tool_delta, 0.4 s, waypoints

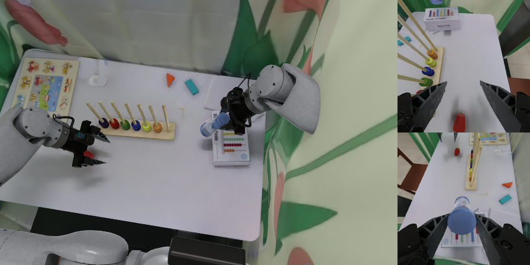R 69 883 331, -52 85 -4, 1 5 100, 43. L -300 952 252, 55 83 -6, -8 -1 -100, 66. Camera 1092, 0 95 32, 100 0 0

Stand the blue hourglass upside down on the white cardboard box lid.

R492511499499486499457 L481498502499484504501
